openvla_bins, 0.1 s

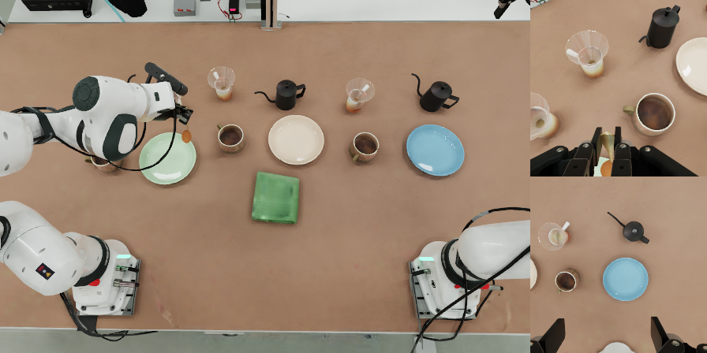R 560 -356 705, 0 41 91, 100 0 0, 89. L -238 -198 957, 34 -10 93, 79 58 -23, 17. Camera 1041, -1 -35 -94

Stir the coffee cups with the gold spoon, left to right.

128 128 128 128 128 128 255 141 125 129 128 126 123 1
